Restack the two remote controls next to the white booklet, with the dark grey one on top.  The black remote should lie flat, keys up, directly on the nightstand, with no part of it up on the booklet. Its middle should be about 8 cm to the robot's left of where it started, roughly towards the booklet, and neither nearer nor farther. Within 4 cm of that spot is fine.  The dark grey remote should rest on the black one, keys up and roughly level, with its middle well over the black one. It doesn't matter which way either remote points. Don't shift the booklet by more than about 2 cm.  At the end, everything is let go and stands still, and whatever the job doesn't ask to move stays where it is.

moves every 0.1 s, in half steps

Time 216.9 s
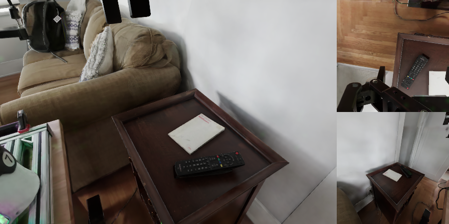C540 R486518313509596474445526580088e368450290

R515526508502504499500
R527550515504508501500
R537564520506510500500
R545578524508512500500
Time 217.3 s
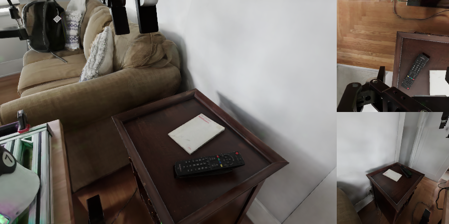C540 R489524315508596475447526581088e371449291

R549584525510512499500
R552588526512514498500
R539566519510512499500
R539566519510512499500
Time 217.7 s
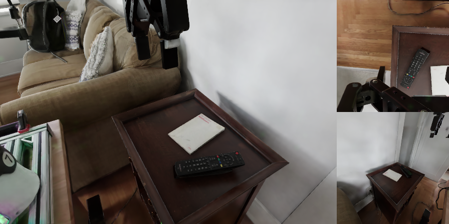C540 R495536318507597478451523584088e380446294

R542568521510514499500
R547576523512514498500
R539562517510512499500
R539566517510512499500
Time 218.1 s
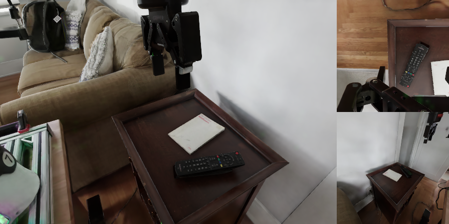C540 R500545321506598481455520587088e388443297

R542570521510514497500
R547578523510514497500
R537564518508512500500
R539568517508512500500
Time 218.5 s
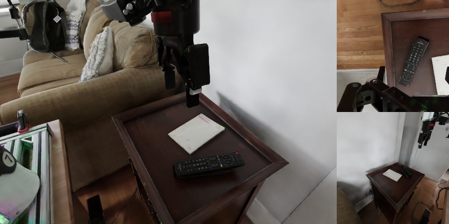C540 R505556324506599484459517590088e397442300

R543570518510514499500
R550578520512516498500
R543562516510512499500
R545566516508512500500
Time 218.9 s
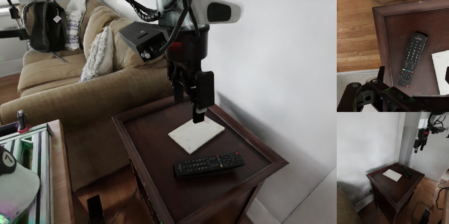C540 R509566326505599488464513592088e407442304

R550568518508514498500
R555576523510516497500
R545562518508512498500
R547568517508512500500
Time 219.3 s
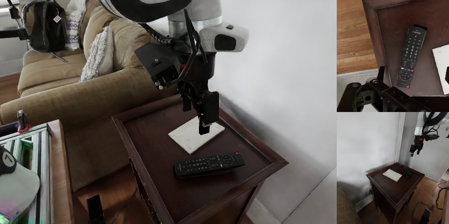C540 R513577329505599491469510594088e418444307

R549572516508514500500
R551580518508514500500
R544564514506512498500
R544570514508512498500
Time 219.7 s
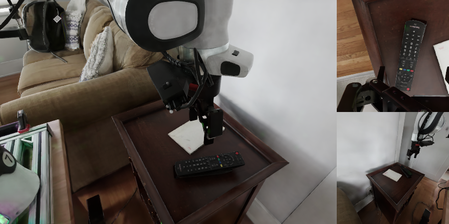C540 R518587331504600494473507596088e428447311

R546576515508514498500
R546580515510514497500
R541566512508512498500
R536562510506510498500
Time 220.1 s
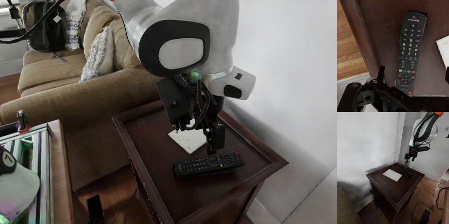C540 R522597333504600497479504598088e438452314

R533554511506508498500
R529548512506508498500
R525542513506508498500
R522536512506506498500
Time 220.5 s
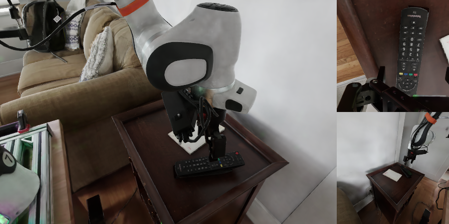C540 R524605334504600498482503598088e444455316

R520530511506506498500
R519524509506506498500
R517522507506506498500
R516520505505504496500
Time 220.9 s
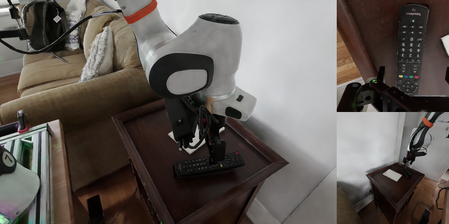C540 R524608334504600499484502599088e447458317

R514520506505504496500
R514516506
R512510507
R512504507
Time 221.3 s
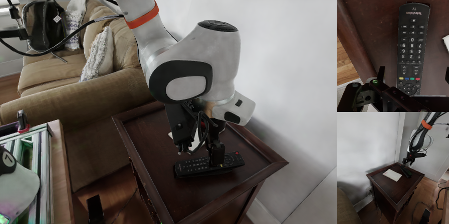C540 R525611334505600500485501599088e449459317

R512502507
R512500507
R512500507
R509500503
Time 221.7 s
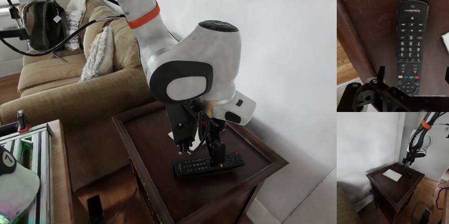C540 R526611335505600501486500599088e449459317

R507502502
hold
hold
hold
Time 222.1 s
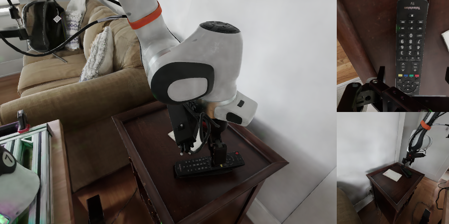C540 R526611335506600501486500599088e450460317

hold
hold
hold
R502522499500500500485
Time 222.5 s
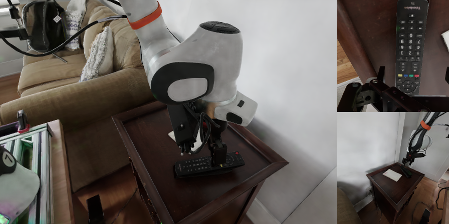C540 R526611335506600501485500599087e451460317

R504548501500500500485
R506566500500500500487
R506578500
R509570501
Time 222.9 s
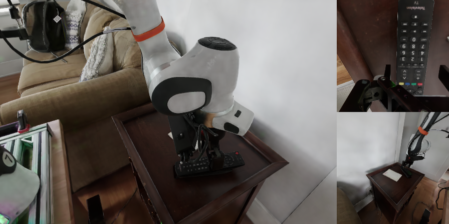C540 R526619335506600501485500599073e455464318

R509558501
R509540501
R509526501
R507514502
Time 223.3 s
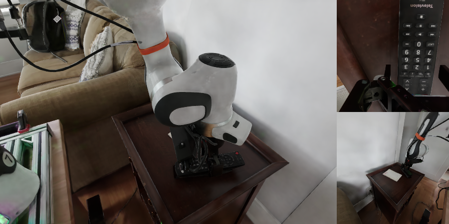C540 R527626335506600501485500599073e460469319

R504506501
hold
hold
hold
hold
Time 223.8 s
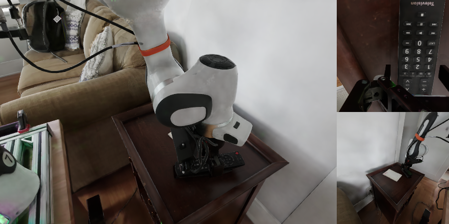C540 R527626335506600501485500599073e460470319

R500500500500500500460
R500500500500500500460
R500500500500500500460
R500500500500500500460
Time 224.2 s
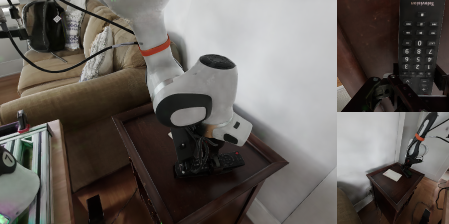C540 R527626335506600501485500599052e460470319

R500500500500500500460
R500500500500500500460
R500500500500500500460
R500500500500500500460
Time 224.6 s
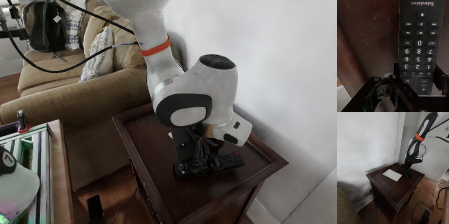C540 R528626335506600501485500599051e460469319

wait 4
R500468500
R500436500
R500436500
R494444500
R484460496
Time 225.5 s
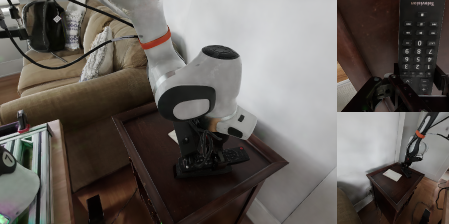C540 R530621336508600502485499599051e458467318

R479474494
R477480494
R477480494
R482480495
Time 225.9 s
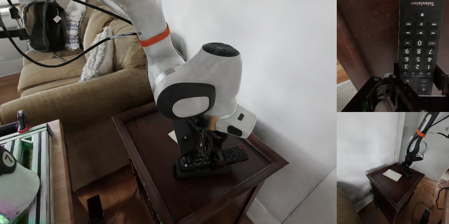C540 R529620335506600502485499599051e457466318

R488482495
R493488498
R498496499
hold
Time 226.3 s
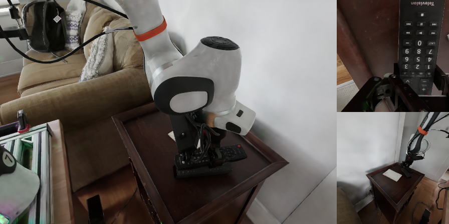C540 R527617335506600501485499599051e455464318

R502506499
R504506499
R504506501
R504506501
R504506501
R504506501
R504506501
R504504501
R490504522498494501490
R476504543498488501490
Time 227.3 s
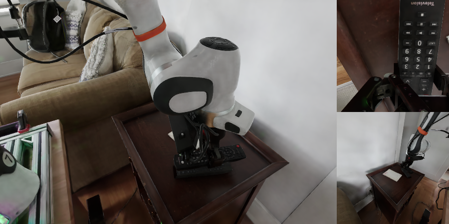C540 R526618336505600501484500599051e455464318

R461502564498482501490
R448502575498478501490
R442500578498478501490
R453496558498484501490
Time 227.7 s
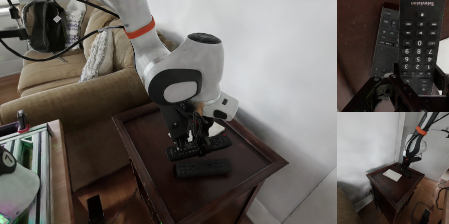C540 R520619348503600501473500596051e453464323

R453492558500486500490
R452490561500484500490
R444490569500482500490
R451488559500486500490
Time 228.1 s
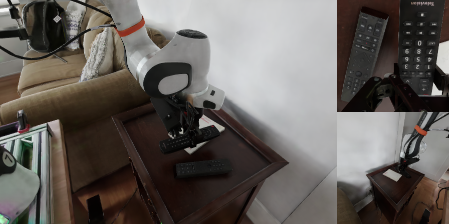C540 R513620357502600500463501593051e451464327

R448488562500486500490
R447488564500484500490
R440488571501482502490
R449486559501488502490
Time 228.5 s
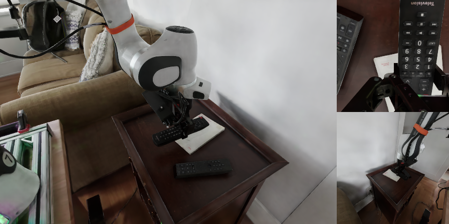C540 R506621367501600500454500589051e449464331

R447490560501486502490
R445492561499486502490
R441496568499482502490
R451496553499488502490
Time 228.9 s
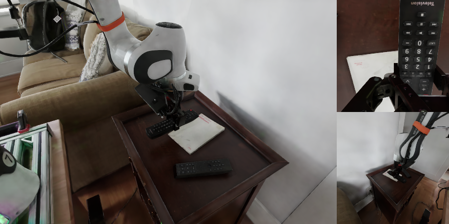C540 R499621377501600501446500584051e447464335

R452504556499488502490
R453512558499490502490
R460516552499492502490
R468532545
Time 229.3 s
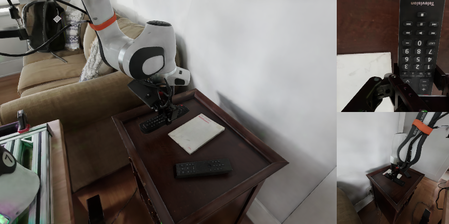C540 R492622385500600500441500580051e445465339

R477546541
R490550528
R500550519
R507540515
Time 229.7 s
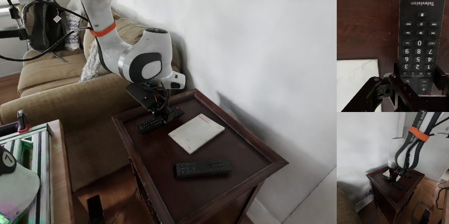C540 R489628387498600499440500580051e447469342

R512528511
R512518511
R511510509
R509506510
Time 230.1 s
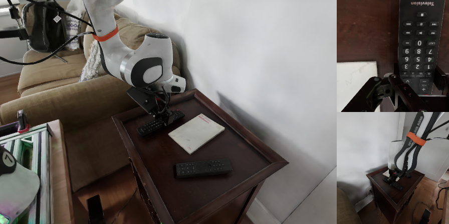C540 R489631388498600499440499580051e449471344

R509506508
R507506508501502496514
R507506508501502496513
R507504508501502498513
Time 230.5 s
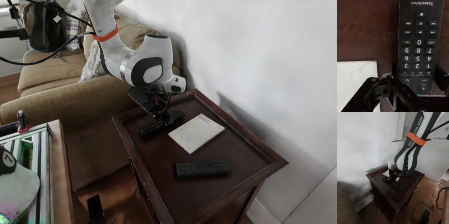C540 R489631388498600499440500580060e448471344

R507504508501504498507
R506506506
R503506503
R501504502
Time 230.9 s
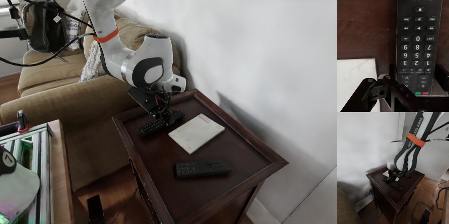C540 R490631389499600499441500581063e449472344

hold
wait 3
R499478498
R499458498
R499438498
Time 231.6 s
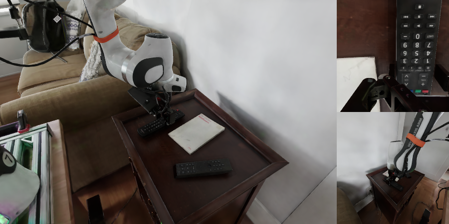C540 R491631390500600500441500581063e449471344

R496420495
R504426465499504502500
R514434435497510503500
R509454433497510505500
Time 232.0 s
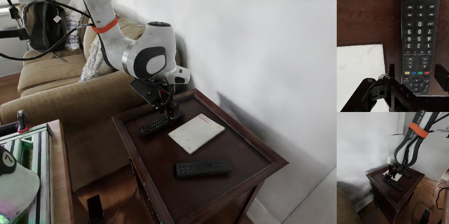C540 R495623388502600501443501582063e446467340

R515466418497514505500
R520474414497516505500
R526476406498520507500
R515478426500516506500
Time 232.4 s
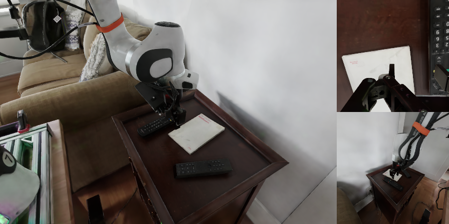C540 R501621377502600500452501587063e448465335

R515476426500516506500
R517476426500518506500
R523476418499520504500
R513478433499516504500
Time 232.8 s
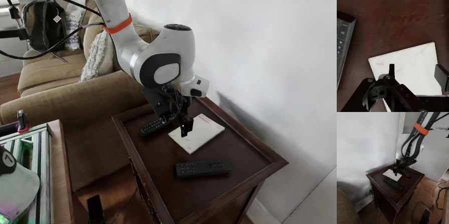C540 R508620367502600500461501592063e449464331

R514478429500516506500
R516480428502518506500
R523480418502520506500
R513480433502514506500
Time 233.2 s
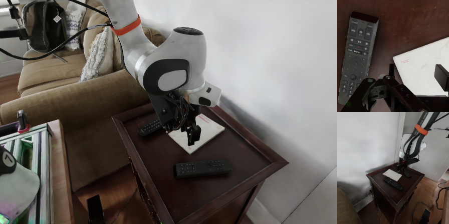C540 R513620357502600499471501596063e451464327

R517480432502516506500
R517480434502518506500
R521480433502518506500
R519480440502516506500
